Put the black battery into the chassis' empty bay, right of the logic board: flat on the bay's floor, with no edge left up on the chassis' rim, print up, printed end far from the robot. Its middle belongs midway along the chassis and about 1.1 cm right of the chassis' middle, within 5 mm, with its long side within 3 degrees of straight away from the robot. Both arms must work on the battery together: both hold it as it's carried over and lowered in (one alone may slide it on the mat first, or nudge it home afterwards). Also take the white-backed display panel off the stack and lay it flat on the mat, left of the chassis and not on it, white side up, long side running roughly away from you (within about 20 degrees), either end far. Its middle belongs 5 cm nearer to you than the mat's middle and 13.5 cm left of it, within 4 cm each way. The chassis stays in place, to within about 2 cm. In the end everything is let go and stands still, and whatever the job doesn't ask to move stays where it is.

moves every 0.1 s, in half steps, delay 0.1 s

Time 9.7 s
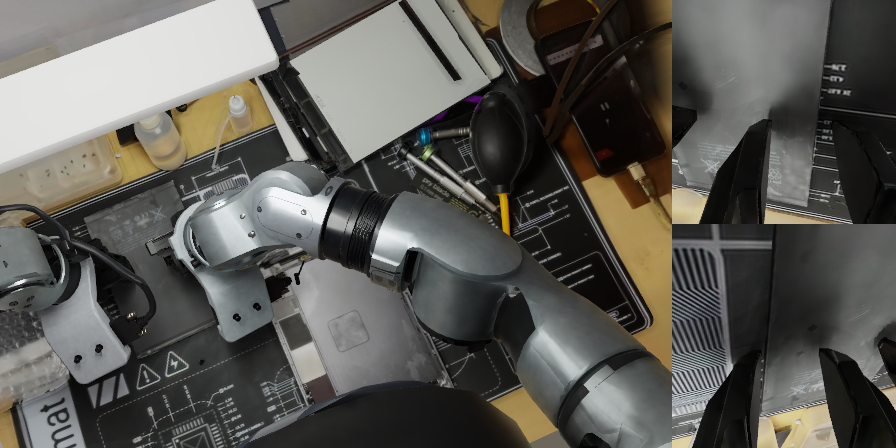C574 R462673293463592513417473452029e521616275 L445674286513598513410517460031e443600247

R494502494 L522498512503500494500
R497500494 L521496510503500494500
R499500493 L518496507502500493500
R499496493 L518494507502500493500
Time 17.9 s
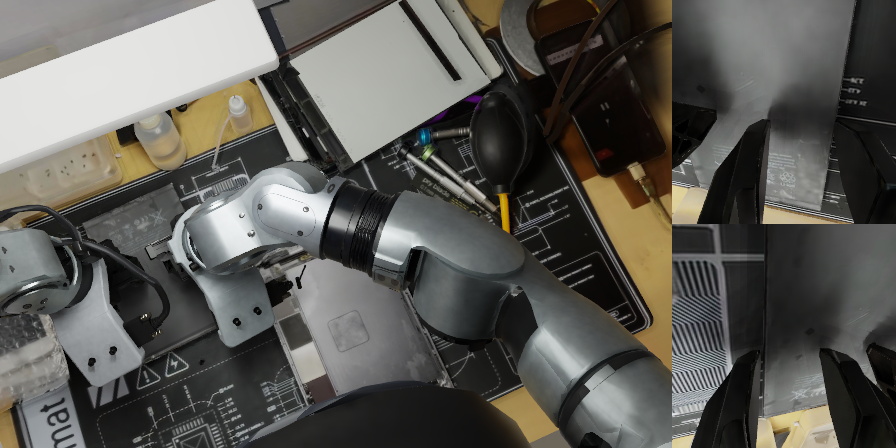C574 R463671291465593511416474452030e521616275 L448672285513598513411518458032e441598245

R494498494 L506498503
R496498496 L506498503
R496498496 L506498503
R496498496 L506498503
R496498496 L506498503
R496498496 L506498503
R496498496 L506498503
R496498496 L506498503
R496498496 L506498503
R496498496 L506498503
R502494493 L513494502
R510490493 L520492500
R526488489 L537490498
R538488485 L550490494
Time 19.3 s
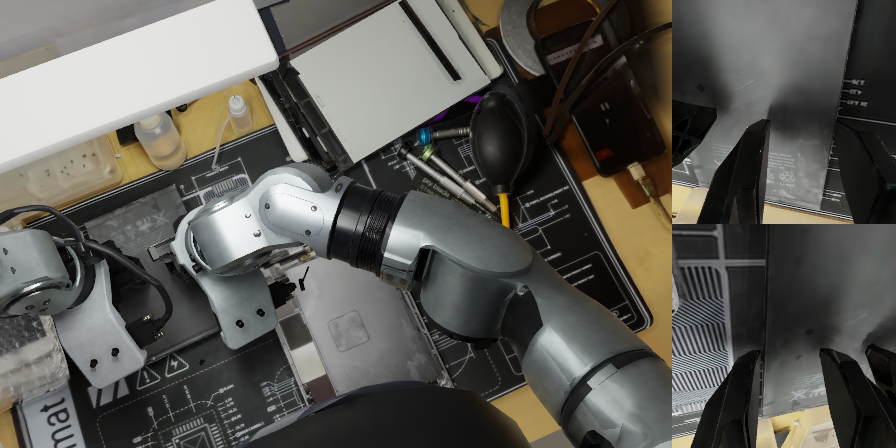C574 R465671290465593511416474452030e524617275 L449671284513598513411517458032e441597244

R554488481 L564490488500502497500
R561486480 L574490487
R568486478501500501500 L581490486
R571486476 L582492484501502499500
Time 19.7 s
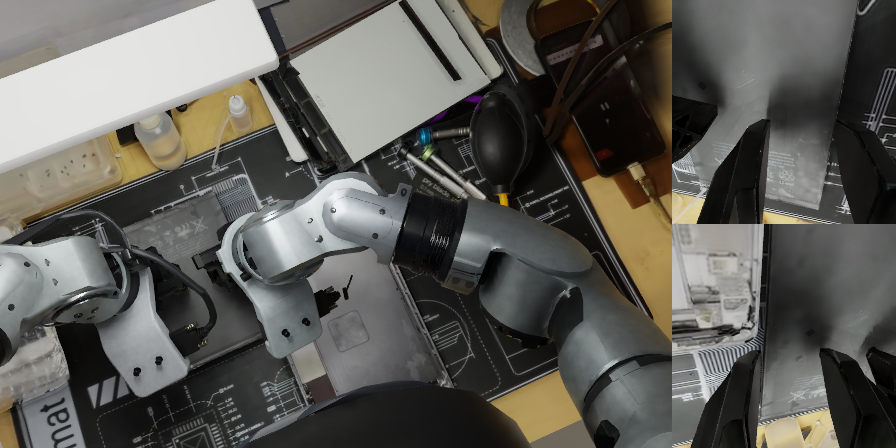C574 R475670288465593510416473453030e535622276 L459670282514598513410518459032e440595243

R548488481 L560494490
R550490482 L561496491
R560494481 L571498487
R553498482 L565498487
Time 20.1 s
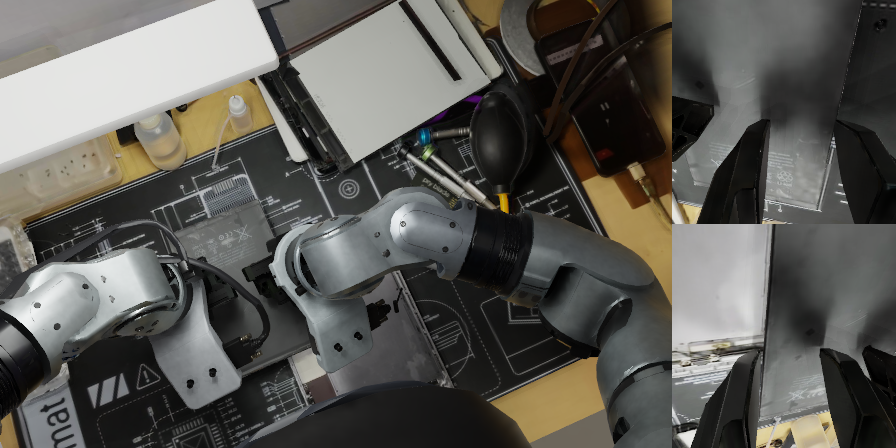C574 R486668285465593511416473454030e547625274 L470669280513598513410517459032e441596244

R553498480501500501500 L565500487501502496500
R563500478 L571502484
R551500481 L562502487
R543500484 L554502490
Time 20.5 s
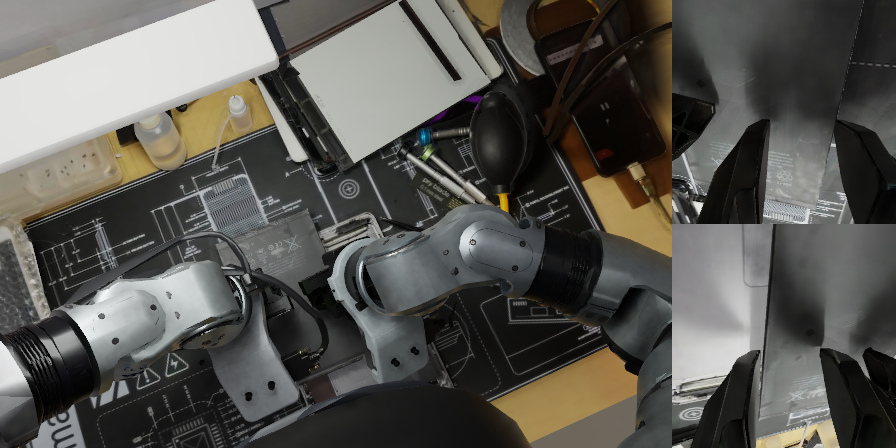C574 R498668283465593512415474454030e558626271 L481669278514598513410518460032e444597248

R540502484 L550504488501502499500
R541504482 L551504489
R524502488 L534502495
R520502489 L530502496
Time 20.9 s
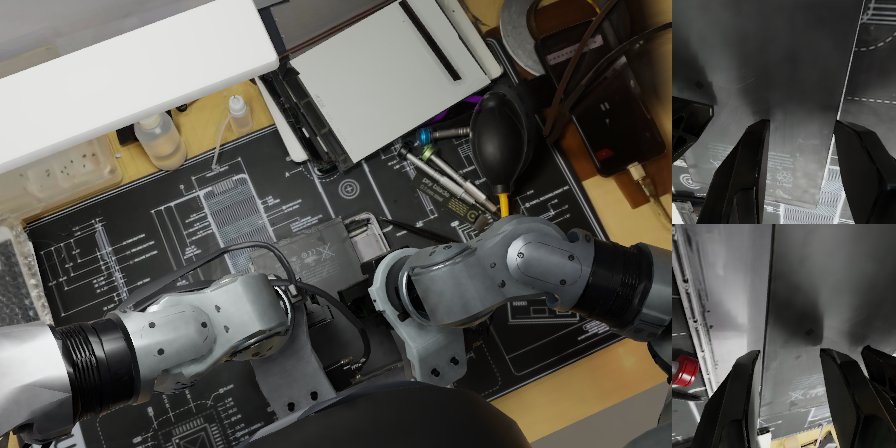C574 R505668281465593512415474454030e565625268 L489669276513598513410517460032e447599251

R521504488 L528502495
R524506488 L531500495501504496500
R520506489 L527500496501504496500
R517506489497500500500 L524500496503504497500e506518503
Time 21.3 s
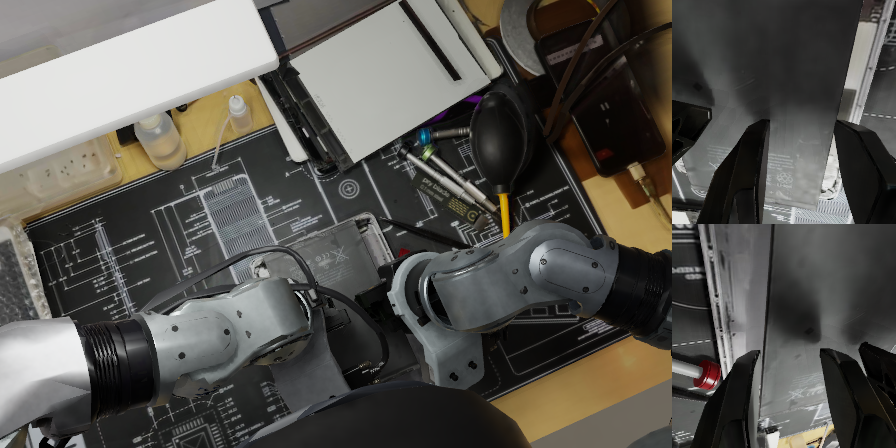C574 R508668280464592513415473454030e568623266 L492670275513598512410517460032e449601252

R514506489 L521500496504504496500
R514506492 L521500499504504496500
R517506492 L523498500504506496500
R519506490 L523500500504504496500
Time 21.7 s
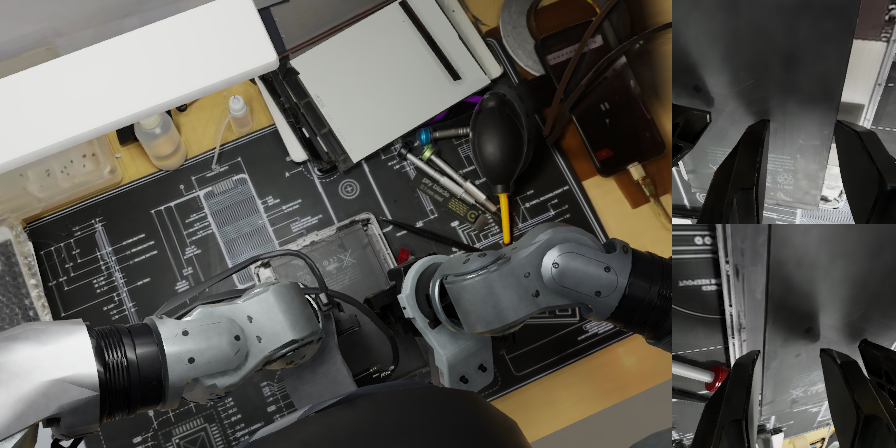C574 R510668280464592512415473455030e570623265 L494670274513599512410516460032e450602253

R514506492 L518500502504504496500
R507506493 L513498502504504496500
R504506493 L510498502503504497500
R506506492 L510498502503504497500
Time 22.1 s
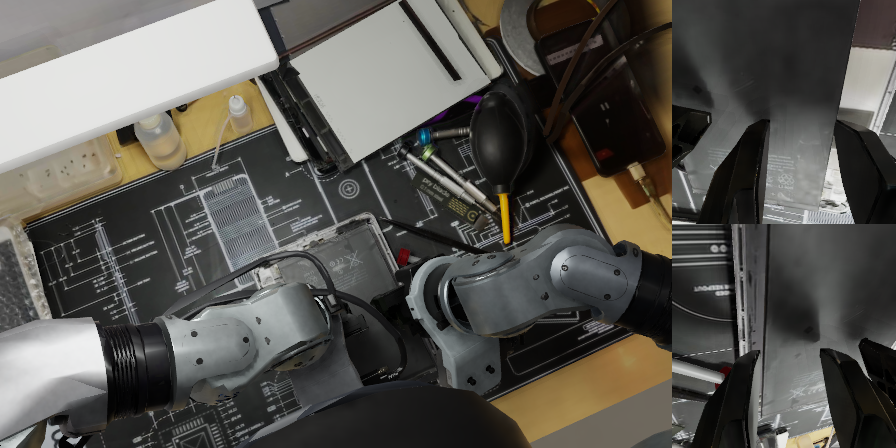C574 R511668279464592512415473455030e572622264 L495670274513598512410517460032e450603253

R506506492 L510498502504504496500
R507506493 L510500502504504496500
R507506493 L510498502504504496500
R506506492 L510498502504504496500
R506506492 L510500502504504496500
R507506493 L510500502504504496500
R506506492 L510498502504504496500
R507506493 L510500502504504496500
R507506493 L510500502504504496500
R510508490 L514500500504504496500
R516510488 L518500499504504496500
R516510488 L520500497506504497500
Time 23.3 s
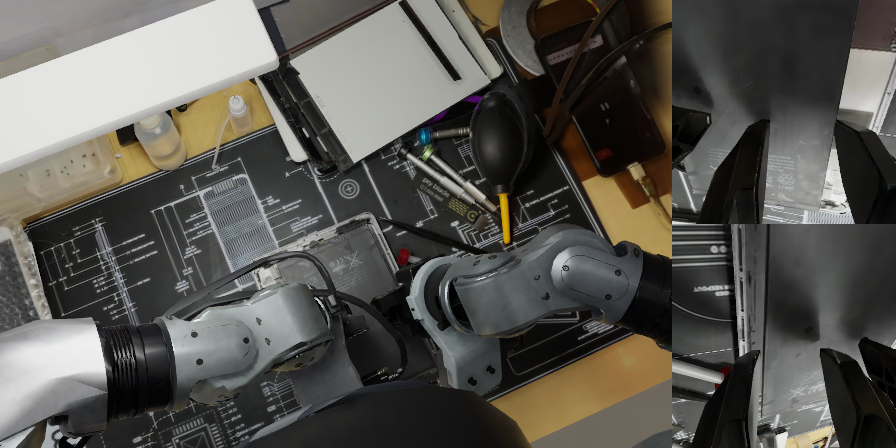C574 R512668279463592512415472455030e572622264 L496670274513598511410517460032e451603253

R514512489 L516502499506506497500
R513514490 L514502500506506497500
R511514492 L511504500504506496500
R511514492 L510506502504504496500
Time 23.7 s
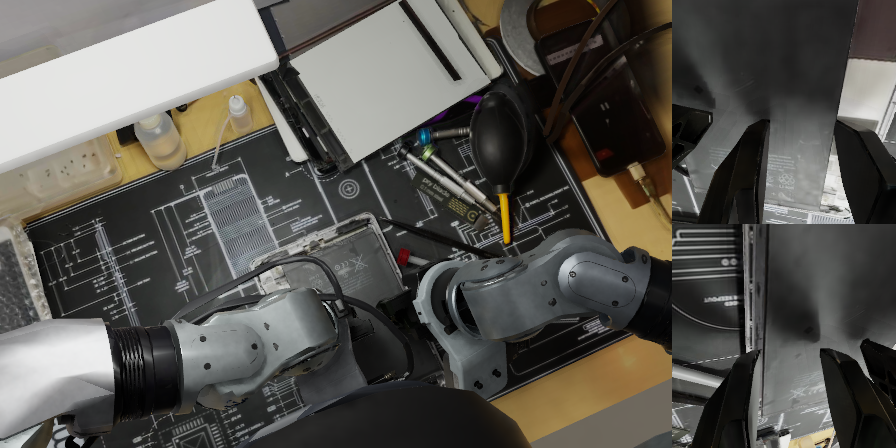C574 R513669279463592513415472455030e573622263 L497670273513598512410517460032e451604253

R509512492 L507506502504504496500
R509512492 L507504502503504497500
R509510492 L507502502504504499500
R509510492 L507502502504504499500
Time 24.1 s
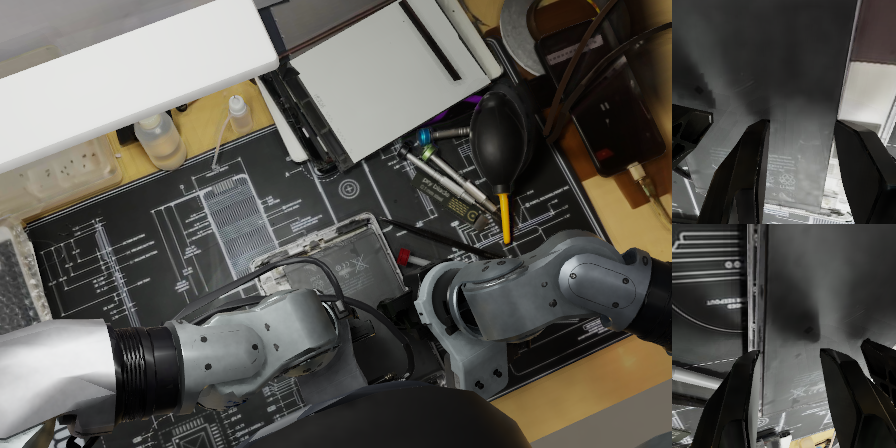C574 R513669279463592513415472454030e573622263 L497671273514598512410517460032e451604253

R509510492 L507502502504504499500
R509510492 L508502500503504497500
R509510492 L508502500503504497500
R509510492 L508502500503504497500
R509510492 L508502500503504497500
R509510492 L507502502503504497500
R509510492 L508502500503504497500
R509510492 L508502500503504497500
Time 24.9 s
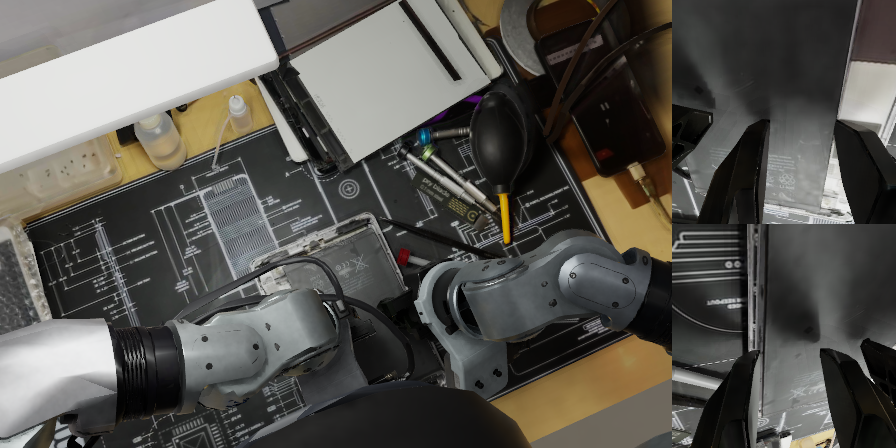C574 R513670279463592513415472454030e573622263 L497671273513598512410517460032e451604254

R509510492 L508502500503504497500
R510510490497504497500 L507502499503506497500
R511512489497506497500 L507502499503508497500
R511514489497504497500 L506504500503508497500
R511512492 L504504501506508497500
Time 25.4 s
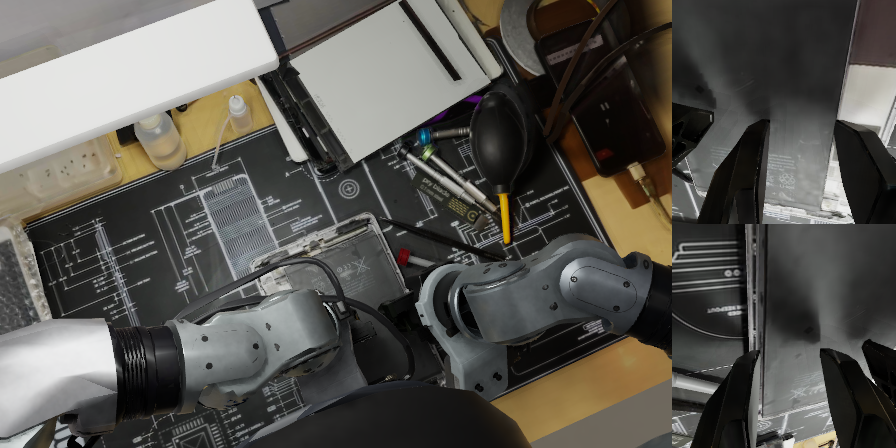C574 R513670278463592513415472456030e573622262 L497671273514598511409517461032e451604254

R510510493 L504502501506506497500
R510510493 L504502501504504499500
R510510493
R510510493
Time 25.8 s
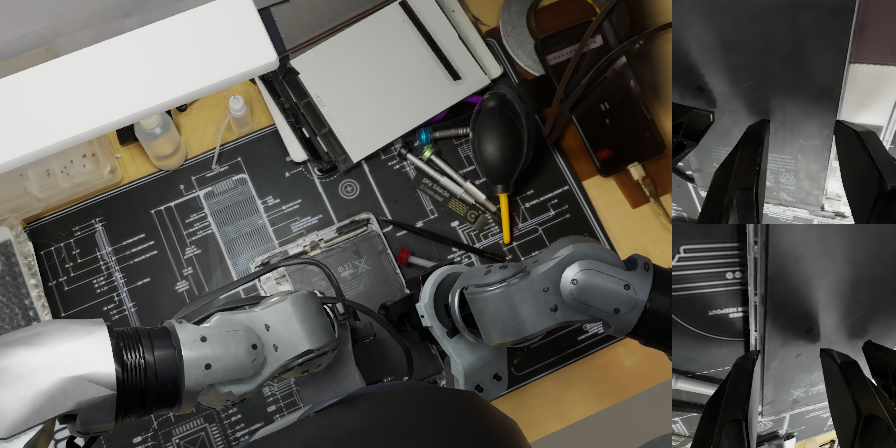C574 R513670278463592513415472456030e574622262 L497671273514598512409518463032e451604253

R510510493
R510510493
R510510493 L503502500
R510510493
R510510493 L503502500
R510510493 L503502500
R510510493 L503502500
R510510493 L503502500
R510510493 L503502500
R510510493 L503502500
R510512493 L501504499
R513512493 L501504499
R513512493 L500506497
R516512493 L497504497
R517512495 L497504497
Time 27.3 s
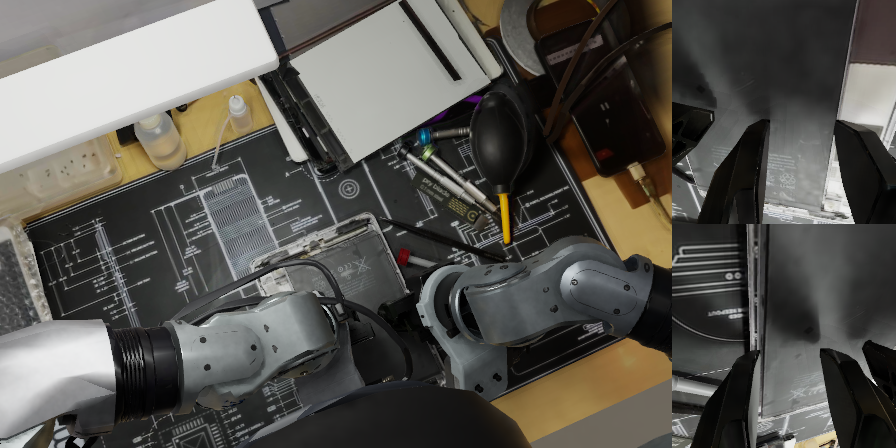C574 R513670278462592513415471456030e574622262 L497671273515598512409518463032e451604253

R518512496 L496504496
R523510498499502493500 L496504496
R523508498499502493500 L494500494
R524506499499502493500 L493500493
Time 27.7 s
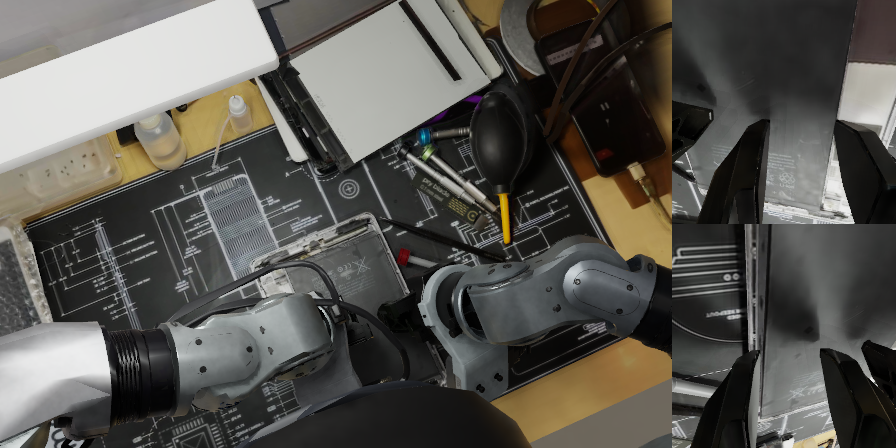C574 R513670278461591512415470456030e574622262 L497671273516598513409519464032e451604253

R521502499499502493500 L490496493
R523500500500502492500 L487490493
R523494500500502492500 L485484496
R524490502502504490500 L483480494
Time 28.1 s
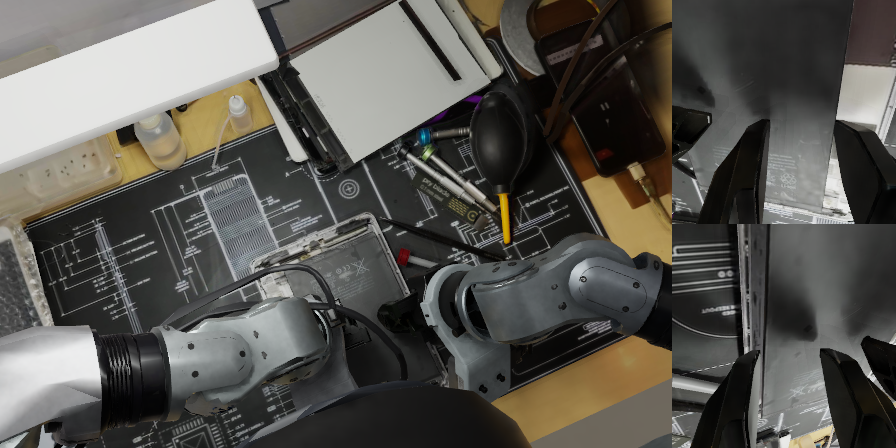C574 R513668278459591511416467456030e575621262 L497670272517598513409521465032e449603252

R524496502502504490500 L486488494
R525504503502504487500 L487496493
R527512505502504487500 L490502496
R527514505502504487500 L489502497
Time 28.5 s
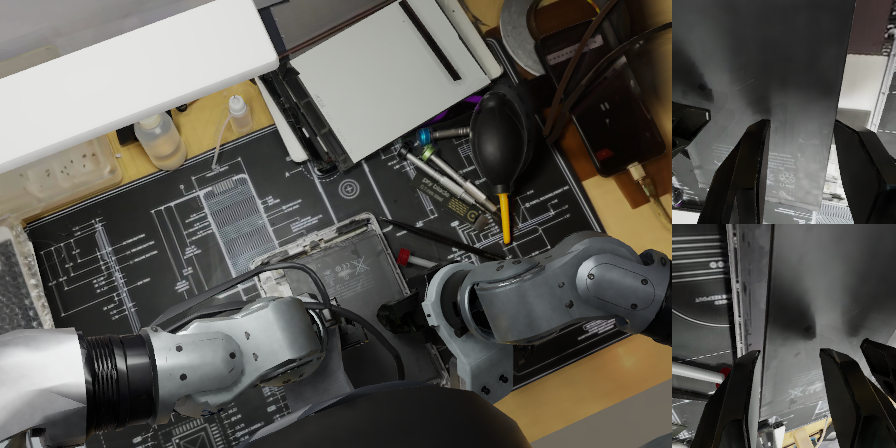C574 R513666277458590511416467456030e575620262 L496667272518597514409522465032e448601252

R527514505503504489500 L489504497
R527514505502504487500 L489504497
R524512507503504489500 L487506496497500506500
R520510506503502492500 L490506496
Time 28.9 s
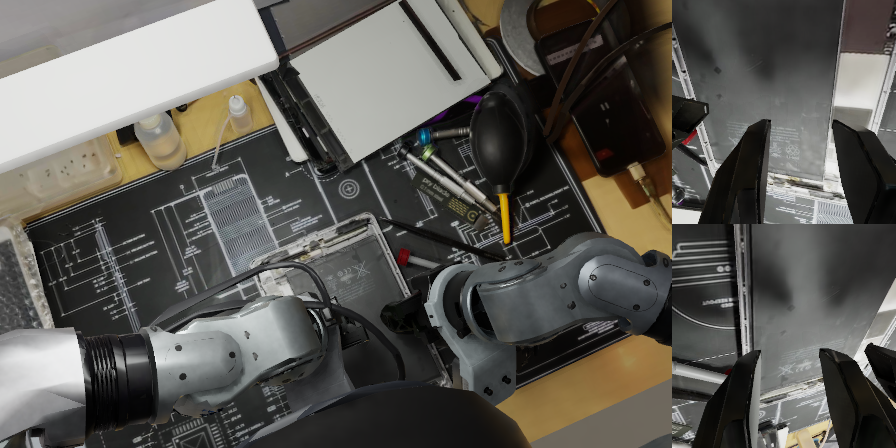C574 R514666277460591511416468457030e576620262 L496667272518597514409522465032e448601252

R513508504500502494500 L492504497
R508504503 L493504498
R504502501 L496504499
L497502500
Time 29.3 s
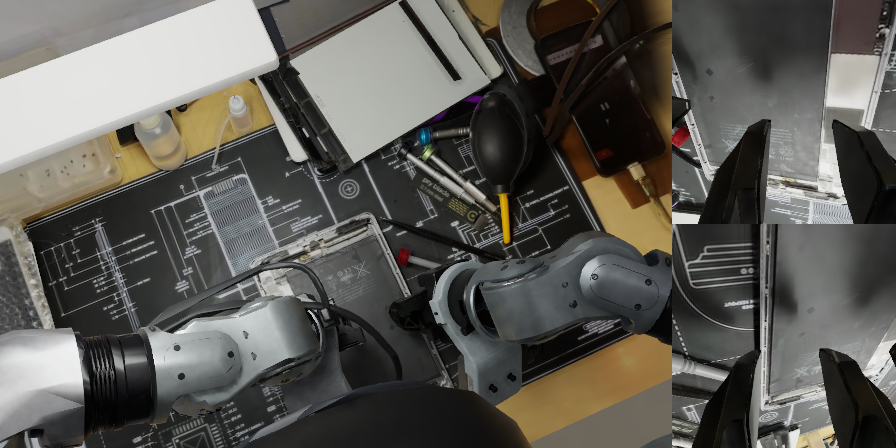C574 R516667278463592512414471457030e576620262 L495667272516598513408520465032e448601251

hold
hold
hold
R500488514500512508504 L483488505503496503500
R500476531500524517500 L466476511506490509500
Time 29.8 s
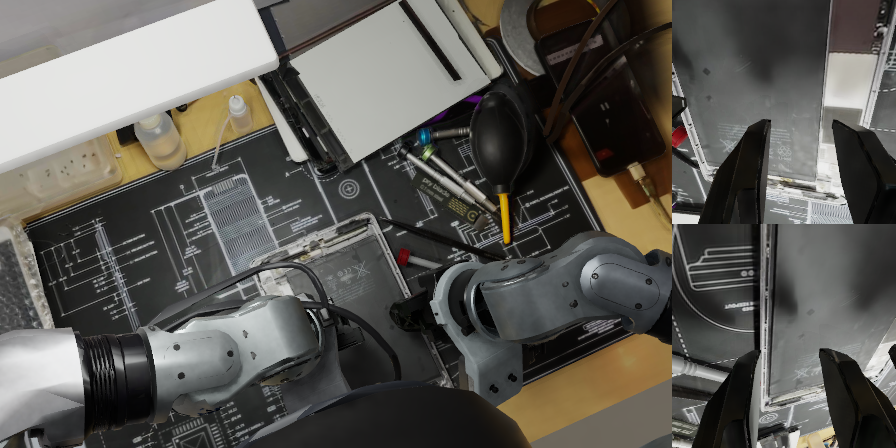C574 R516667278463592512414471458030e576619261 L495667272516598513408519465032e448601251

R498466544501534524507 L457468513507490510500
R494460548502536528506 L460466514508490509500
R491464548502536528508 L459468515507488507500
R488468548502536528506 L459468518507488510500
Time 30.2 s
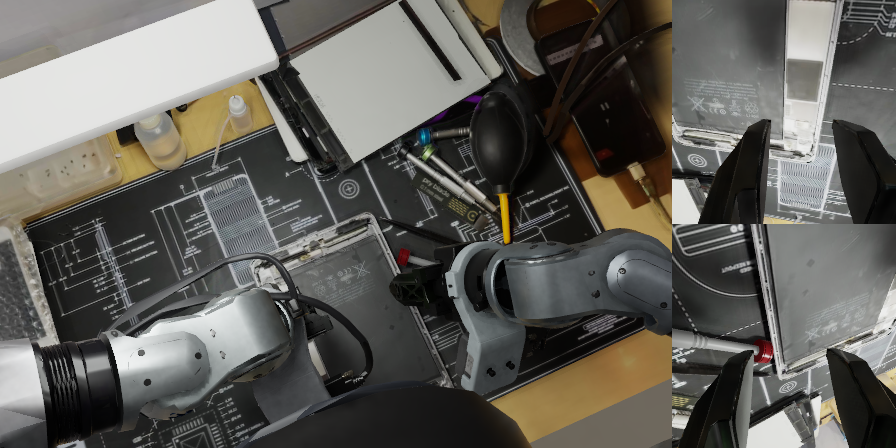C574 R516663284455588519412460475039e579619259 L486663274508598518410515459032e444597248

R484476546502538528508 L456472521507488510500
R485482545502538528505 L456476521508488511500
R485486545502538525507 L456480521508486511500
R487488546502538525506 L456482523508486511500
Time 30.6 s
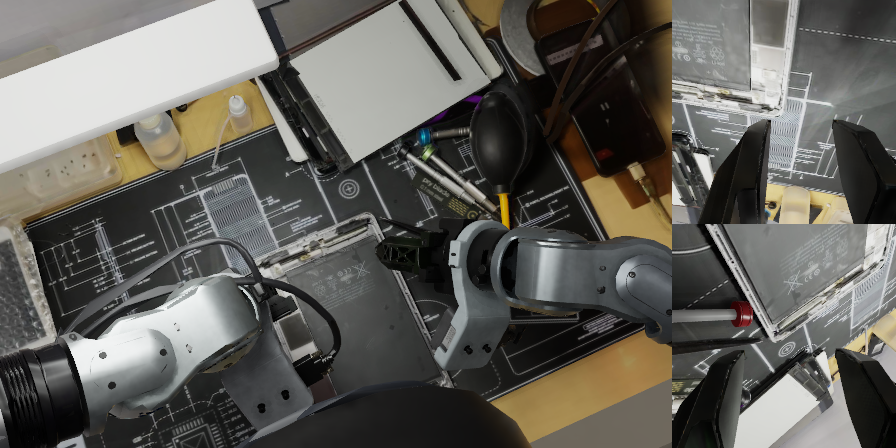C574 R513660291447580529416446495048e578622255 L478658278500598522413511452032e442593245

R484492544502538525508 L453486523508486511500
R485494542502538525506 L453486526510486513500
R484496544504538524508 L451486528511486514500
R485498542502538523505 L450486529511486514500
